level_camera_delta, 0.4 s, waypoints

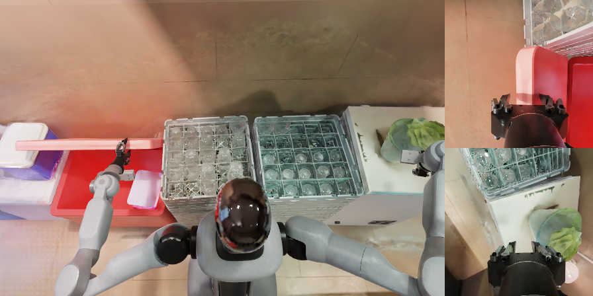R 751 899 398, 40 86 30, 21 -41 89, 37. L -479 1093 603, -1 42 91, 0 91 -42, 69. Camera 1942, 0 88 47, 100 1 0

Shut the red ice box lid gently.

R500500500500500500501 L510560410523500499531
